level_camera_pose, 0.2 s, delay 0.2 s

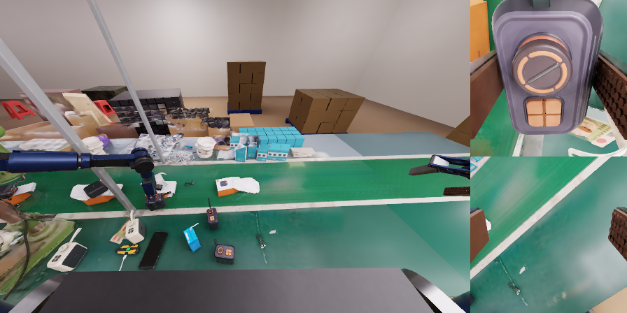R 510 267 233, 3 82 57, 78 34 -52, 75. L -460 660 442, -17 99 -1, 34 5 -94, 54. Base. Camera 760, 0 62 79, 100 0 0
R628567308503582557578534448075 L385665360483599499534505406054 B500500500

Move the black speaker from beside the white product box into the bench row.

L385665360483599499586514451044
